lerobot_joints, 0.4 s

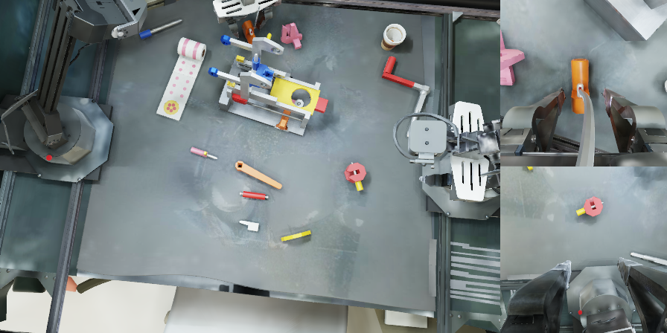R joints 12 -42 32 -3 84 14, -34 -278 247, -1 25 -97, 100 0 -1, 49. L joints 40 39 -21 0 73 -77, 316 70 33, -2 2 -100, -43 90 2, 47. Camera -196 22 919, 19 1 -98, 9 -100 1
{"right_j1.pos": 12.3, "right_j2.pos": -41.6, "right_j3.pos": 31.7, "right_j4.pos": -2.6, "right_j5.pos": 84.3, "right_j6.pos": 13.7, "right_grip.pos": 82, "left_j1.pos": 40.1, "left_j2.pos": 38.7, "left_j3.pos": -20.6, "left_j4.pos": -0.4, "left_j5.pos": 73.0, "left_j6.pos": -76.8, "left_grip.pos": 79}

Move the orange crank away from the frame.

{"right_j1.pos": 11.8, "right_j2.pos": -39.7, "right_j3.pos": 31.5, "right_j4.pos": -2.8, "right_j5.pos": 84.2, "right_j6.pos": 13.2, "right_grip.pos": 83, "left_j1.pos": 40.2, "left_j2.pos": 37.9, "left_j3.pos": -20.0, "left_j4.pos": -0.4, "left_j5.pos": 72.6, "left_j6.pos": -76.8, "left_grip.pos": 6}
